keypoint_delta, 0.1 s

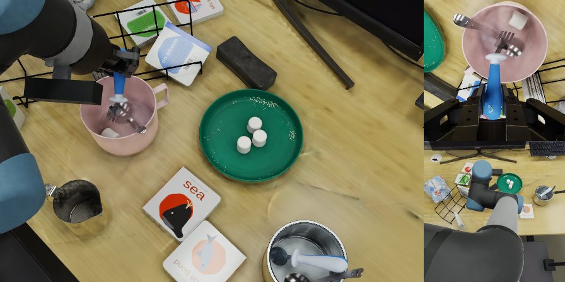R -148 549 409, 19 91 37, -98 14 16, 20. Camera 704, 0 89 46, 100 0 0

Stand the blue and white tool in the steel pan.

R498465486490488527514484524
